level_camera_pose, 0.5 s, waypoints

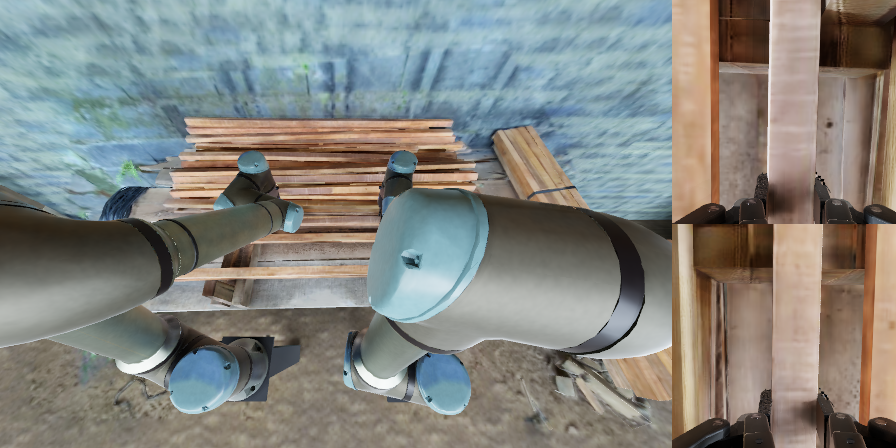R 183 726 428, 0 100 0, 2 0 -100, 31. L -228 726 424, 0 100 0, -2 0 100, 32. Camera 826, 0 87 49, 100 0 0
R546682357500600500502500400031 L443681356500600500498500600032

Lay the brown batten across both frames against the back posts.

R546683357500600500502500400000 L443683356500600500498500600000
